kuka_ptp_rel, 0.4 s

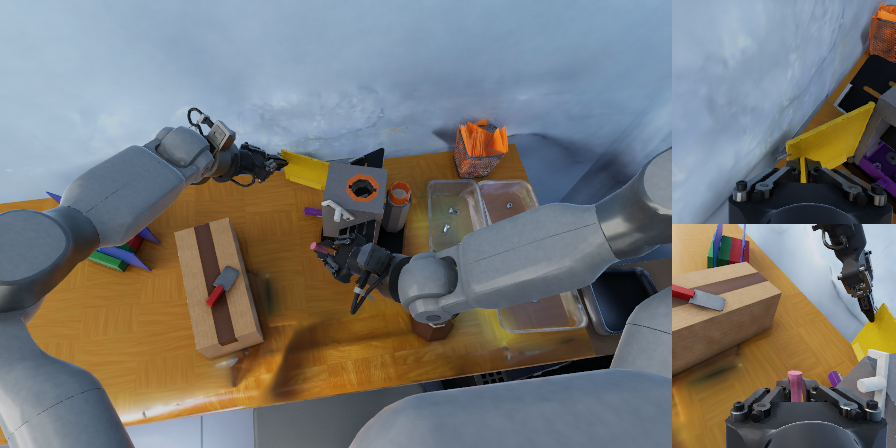R joints 51 58 -115 123 92 1 31, 468 22 143, 55 52 -65, 81 -52 27, 15. L joints 142 62 -77 -63 -92 10 26, 690 76 133, 39 -59 -70, -83 -55 0, 8. Camera 103 34 990, 44 -6 -90, -13 -99 0

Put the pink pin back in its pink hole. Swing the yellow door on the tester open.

R: PTP_REL {A1 -1.07, A2 -1.44, A3 -0.21, A4 -0.06, A5 -1.70, A6 -0.28, A7 -0.31}
R: GRIP(0.0)
L: GRIP(6.8)
